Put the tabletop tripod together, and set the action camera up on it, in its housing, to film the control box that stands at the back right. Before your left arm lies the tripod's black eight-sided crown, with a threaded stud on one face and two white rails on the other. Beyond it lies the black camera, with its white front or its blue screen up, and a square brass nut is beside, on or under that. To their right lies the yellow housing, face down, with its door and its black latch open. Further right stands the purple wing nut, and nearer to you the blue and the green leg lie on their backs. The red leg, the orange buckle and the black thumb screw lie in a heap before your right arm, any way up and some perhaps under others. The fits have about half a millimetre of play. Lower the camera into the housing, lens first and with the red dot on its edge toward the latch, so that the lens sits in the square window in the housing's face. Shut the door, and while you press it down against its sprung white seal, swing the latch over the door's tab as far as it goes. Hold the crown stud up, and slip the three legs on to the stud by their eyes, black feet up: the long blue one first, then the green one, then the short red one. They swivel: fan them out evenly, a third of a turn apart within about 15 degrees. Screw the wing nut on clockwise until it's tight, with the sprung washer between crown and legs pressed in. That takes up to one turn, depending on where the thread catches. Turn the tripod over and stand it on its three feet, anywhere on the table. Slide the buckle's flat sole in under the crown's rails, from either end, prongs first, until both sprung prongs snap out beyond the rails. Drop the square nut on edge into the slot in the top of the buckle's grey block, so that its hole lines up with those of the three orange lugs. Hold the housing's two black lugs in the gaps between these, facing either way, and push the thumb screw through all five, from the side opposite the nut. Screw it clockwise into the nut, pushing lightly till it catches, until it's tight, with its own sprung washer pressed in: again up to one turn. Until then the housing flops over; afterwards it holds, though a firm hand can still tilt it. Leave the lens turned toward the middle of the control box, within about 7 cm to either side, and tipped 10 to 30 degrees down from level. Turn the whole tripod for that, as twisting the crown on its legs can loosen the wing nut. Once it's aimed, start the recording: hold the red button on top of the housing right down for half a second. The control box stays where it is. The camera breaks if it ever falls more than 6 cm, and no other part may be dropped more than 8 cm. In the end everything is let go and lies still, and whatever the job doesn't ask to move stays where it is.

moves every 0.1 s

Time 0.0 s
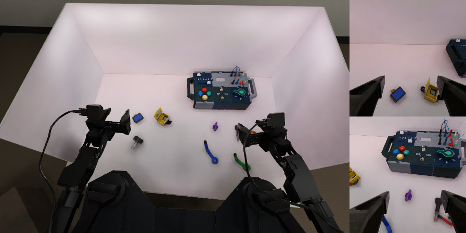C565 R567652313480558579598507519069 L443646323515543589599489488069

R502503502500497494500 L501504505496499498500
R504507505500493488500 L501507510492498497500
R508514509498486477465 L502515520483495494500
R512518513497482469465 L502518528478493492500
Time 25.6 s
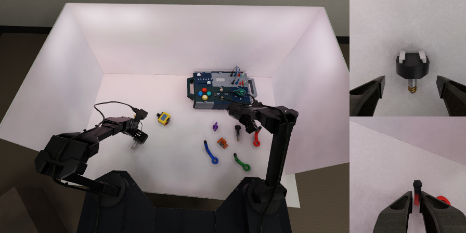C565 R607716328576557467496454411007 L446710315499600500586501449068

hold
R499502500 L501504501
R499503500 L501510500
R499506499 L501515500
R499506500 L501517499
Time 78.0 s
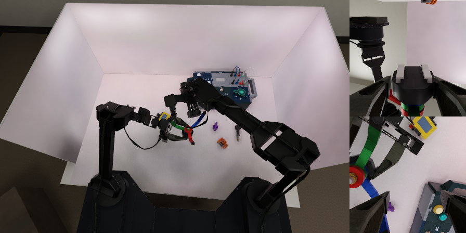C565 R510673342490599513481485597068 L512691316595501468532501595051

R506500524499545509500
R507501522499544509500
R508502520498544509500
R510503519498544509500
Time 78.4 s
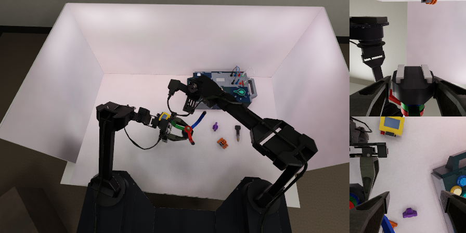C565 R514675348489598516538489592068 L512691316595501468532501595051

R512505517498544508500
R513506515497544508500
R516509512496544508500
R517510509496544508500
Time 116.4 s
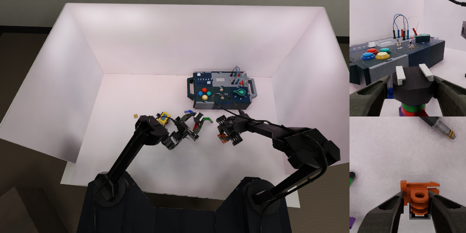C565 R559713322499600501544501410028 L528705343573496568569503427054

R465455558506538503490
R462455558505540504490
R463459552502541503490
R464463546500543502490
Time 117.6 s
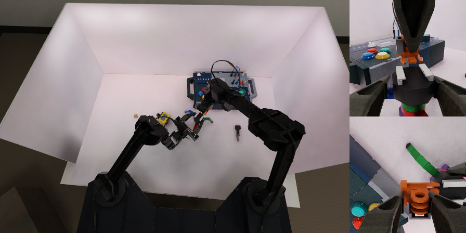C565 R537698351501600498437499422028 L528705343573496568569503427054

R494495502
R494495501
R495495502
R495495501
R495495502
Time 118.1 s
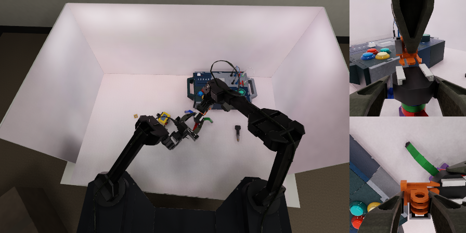C565 R536698351501600498438499422028 L528705343573496568569503427054

R497495501
R499495502
R499496501
R500496501
R500496501
R500497501
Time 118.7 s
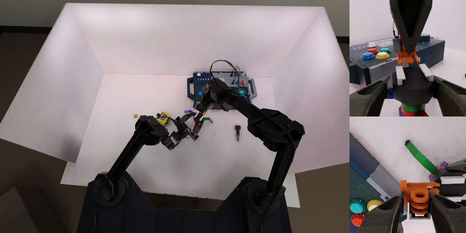C565 R536698351501600499438500422028 L528705343573496568569503427054

R499498501
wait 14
R501502500
R501504500501499500490
R501506499
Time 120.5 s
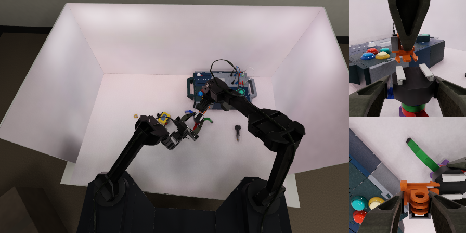C565 R535697352500600501438501422028 L528705343573496568569503427054

R501508498500499498490
R502508496
R501507496
R502507496
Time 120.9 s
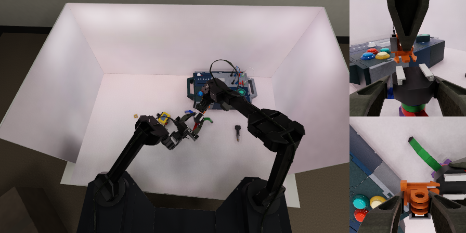C565 R536697353501600502438502421027 L528705343573496568569503427054

R501507496
R502507496
R502507496
R502507496499499499489
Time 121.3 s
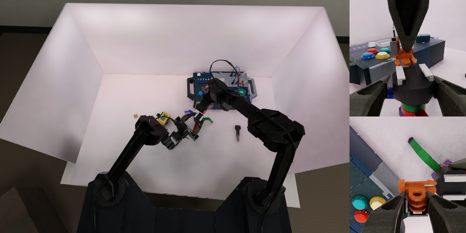C565 R536698352501600502438502421022 L528705343573496568569503427054

R501506497499499500490
R500505497499500500490
R500504498
R500503498
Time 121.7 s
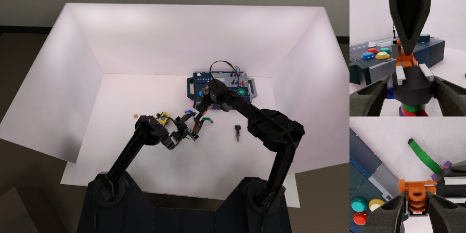C565 R536699352502600502438502421022 L528705343573496568569503427054

R500502499
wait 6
R499500499
R499500498
R498499497
R496497496
R495496495
R494496494
R492495492
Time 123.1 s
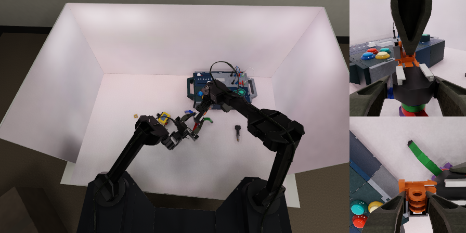C565 R536699352502600501438502422022 L528705343573496568569503427054

R489494490
R487494488
R485495485
R481494482500497501490
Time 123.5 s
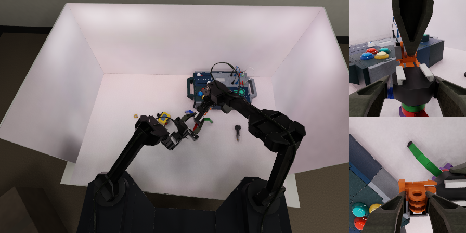C565 R537699351502600502436503423022 L528705343573496568568503427054

R478494478499496500490
R473495475499495501490 L499500502
R470495474499495501490 L498499503
R469495475499494501490 L497500504
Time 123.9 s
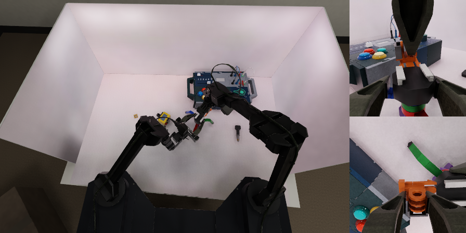C565 R538699350504600503434504425022 L529705342574496567567503426054

R467495473498494502490 L497500505
R465495472498493502490 L498499506
R464495470498493502490 L497500506
R462496469498493502490 L497499507
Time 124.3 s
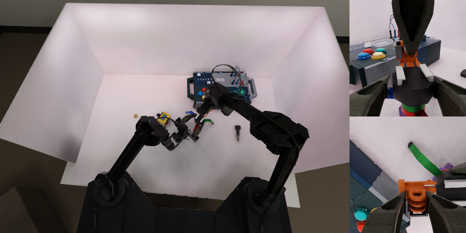C565 R538699349504600503433505426022 L529705341574496567567503426054

R460496468498492502490 L497499507
R459496467497491502490 L496500507
R459496468497491503490 L496500507
R459496468497491503490 L496499508
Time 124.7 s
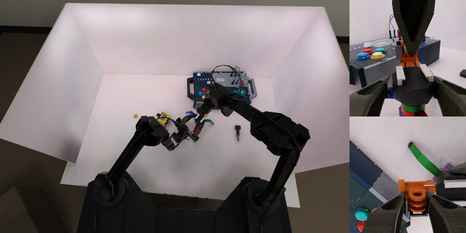C565 R538699349505600504433506426022 L529705341574496567567503426054

R459497468497491503490 L496499508
R459496468497492503490 L496499508
R459496469497492503490 L496499508
R459497469496491503490 L496499508
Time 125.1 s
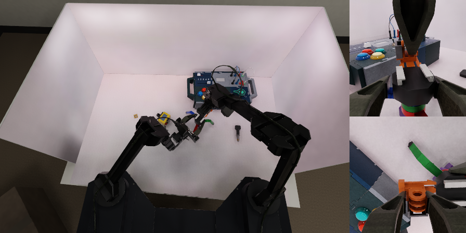C565 R538699348504600504432506427022 L529705341575496567567503426054

R459497469496491503490 L496500508
R459497469496491502490 L495500508
R458497469496491502490 L496499508
R459497469496491503490 L495500508
R459497469497491503490 L496499508
R459497469497491503490 L495500508
R459496470497491503490 L496499508
R500500500500500500490 L496499508
L496499508
R497500498 L496500508
R497500497 L496499508
R496500497 L496500508
R497498498499499501490 L497499506
R497497499498498502490 L497499505
R495494500497497505490 L498500503
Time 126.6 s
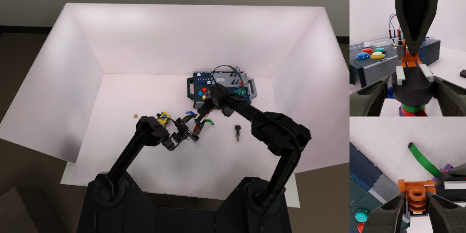C565 R539699348503600503433504426022 L529705341574496567567503426054

R493492501497495507490 L499500502
R491493500498496506490 L499500502
R489494499499498504490 L499500502
R490495498
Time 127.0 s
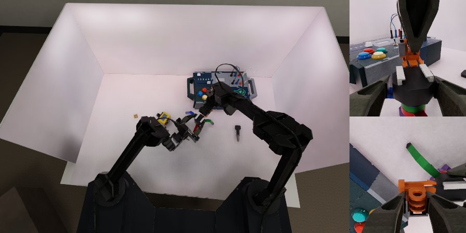C565 R539698348499600500435499424022 L529705341573496568568503427054

R490495499 L499499502
R490495499 L499499502
R490495499
R490495499
R490495499
R490495499
R490495499
R490495499
R490495499
R490495499
R490495499
R490495499
R490494499
R489493500
R487493500501498502490
R486492501502498502490
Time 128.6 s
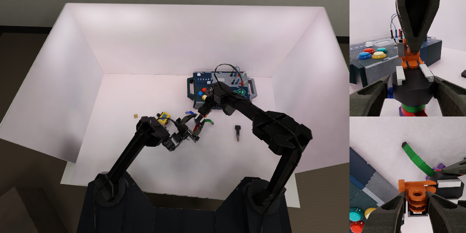C565 R537698347498600499436498424022 L529705341573496568568503427054

R490493505503498502490
R491493507503499502490
R492493507503499502490
R493494505503499502490
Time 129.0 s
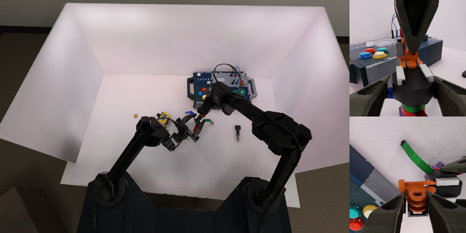C565 R536698347497600499436498423022 L529705341573496568568503427054

R494494505502499501490
R494494505
R494494505
R495494504
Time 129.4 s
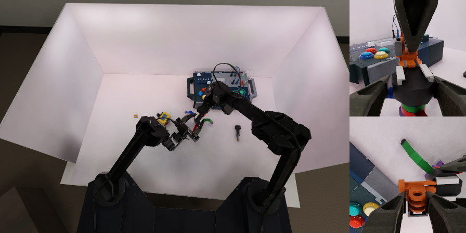C565 R535697348497600500436498423022 L528705342573496569569503428054

R496496502 L502500499
R498498501 L502500499
R499498501
hold
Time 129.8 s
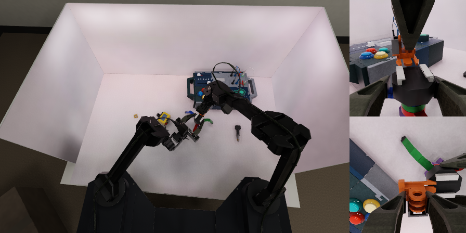C565 R535697349496600501437499422022 L528705342573496569569503428054

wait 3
R501499500
R502500501
R504501501
R505502502 L501499499
R505503502
R506504502
R506504501
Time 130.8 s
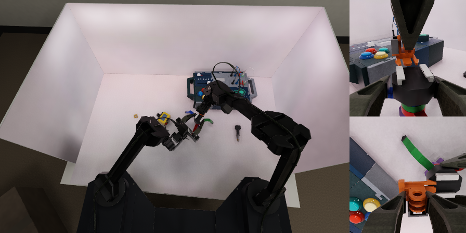C565 R535697349496600501438499422022 L528705342573496569569503428054

R506504501
R506504501
R506504501
R507504501
R507504501
R507504501
R506504500
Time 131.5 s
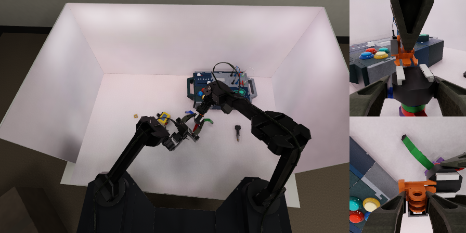C565 R535697349496600502438499422022 L528705342573496569569503428054

R505503500
R504502500
R502501501
R502501501
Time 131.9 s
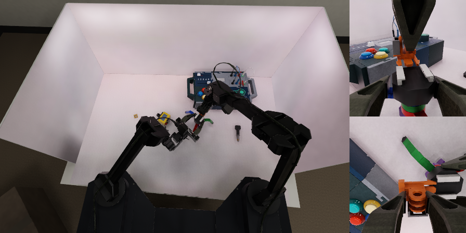C565 R535697349496600501437498422022 L528705342573496569569503428054

R502501501
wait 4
R500501500
R500501500
R500502500
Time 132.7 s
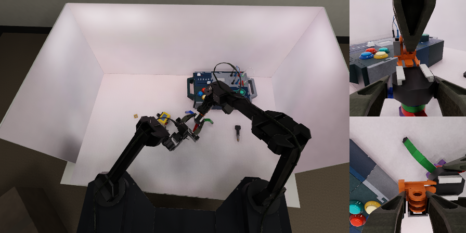C565 R536698349496600501437498422022 L528705342573496569569503428054

R500503499
R499503497
R497501496
R495501493
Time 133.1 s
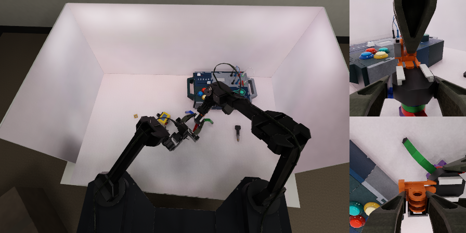C565 R536698349496600501437498422022 L528705342573496569569503428054

R494501491
R491500488
R487500484
R484500481
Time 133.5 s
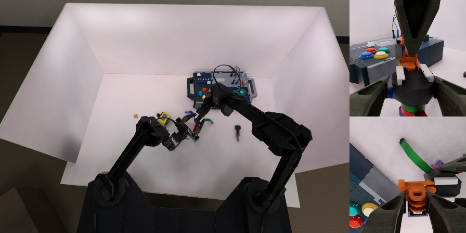C565 R535698347496600502436499423022 L528705342573496569569503428054

R484500481
R487501484
R486501484
R484500483
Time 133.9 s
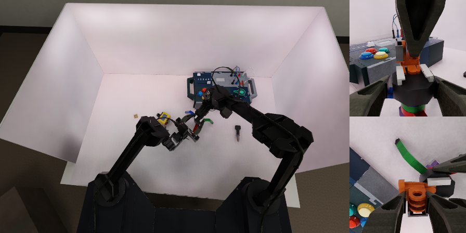C565 R533698345496600503435500424022 L528705342573496569569503427054

R483501481499497499490
R485500483
R487501484
R487501484
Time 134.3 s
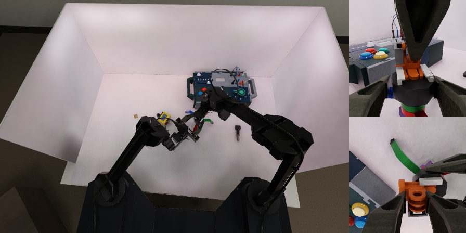C565 R532698343497600504435501424022 L528705342573496569569503427054

R486501484498498500490
R486501485498497501490
R487502485498497501490
R486501485498497501490
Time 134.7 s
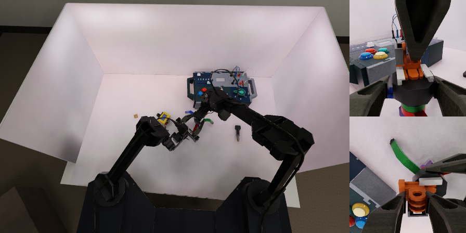C565 R532698343497600504435501424022 L528705342573496568569503427054

R486501485498497500490
R486501485497497500490
R486501485497497500490
R486501484497497500490
R486501485498496500490
R487501485498497500490
R487501486498497501490
R488501488498497501490
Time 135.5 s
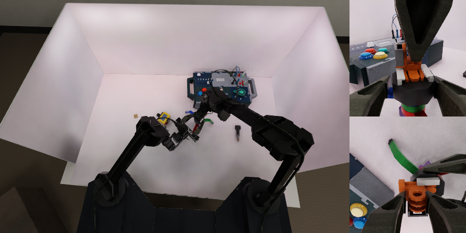C565 R531698342497600503435501424022 L528705342573496568569503427054

R488501488498497501490
R489501489498497500490
R494501493
R496500496
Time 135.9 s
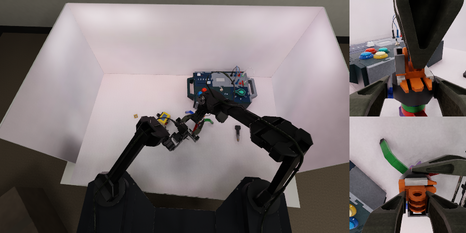C565 R528698339497600501437499422022 L528705342573496569569503427054

hold
hold
hold
R500500499500500500514 L500500499500500500516
R500500500500500500514 L500500500500500500516
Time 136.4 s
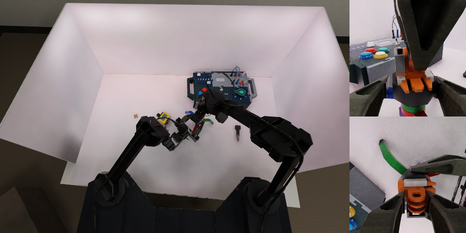C565 R528699339497600501438499422029 L528705342573496569569503427062

R500500501500500500510 L500500500500500500512
R503499504
R504499505
R504500505
R503499505
R502491504 L494500495
